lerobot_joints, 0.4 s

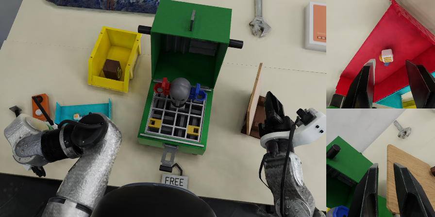R joints -9 -62 7 -37 102 -15 -38, 342 -209 190, 99 -2 -16, -13 -71 -70, 14. L joints -98 6 124 -21 -16 58 83, 241 263 33, 16 -15 -97, 68 73 0, 32. Camera 81 -3 683, 40 4 -92, 11 -99 0
{"right_j1.pos": -8.7, "right_j2.pos": -61.8, "right_j3.pos": 6.6, "right_j4.pos": -36.5, "right_j5.pos": 101.9, "right_j6.pos": -15.4, "right_j7.pos": -37.9, "right_grip.pos": 17, "left_j1.pos": -98.2, "left_j2.pos": 6.4, "left_j3.pos": 124.3, "left_j4.pos": -21.1, "left_j5.pos": -15.7, "left_j6.pos": 57.7, "left_j7.pos": 82.9, "left_grip.pos": 40}

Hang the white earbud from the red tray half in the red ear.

{"right_j1.pos": -8.7, "right_j2.pos": -61.8, "right_j3.pos": 6.6, "right_j4.pos": -36.5, "right_j5.pos": 101.9, "right_j6.pos": -15.4, "right_j7.pos": -37.9, "right_grip.pos": 16, "left_j1.pos": -98.2, "left_j2.pos": 7.4, "left_j3.pos": 128.5, "left_j4.pos": -19.0, "left_j5.pos": -10.1, "left_j6.pos": 56.5, "left_j7.pos": 76.3, "left_grip.pos": 40}
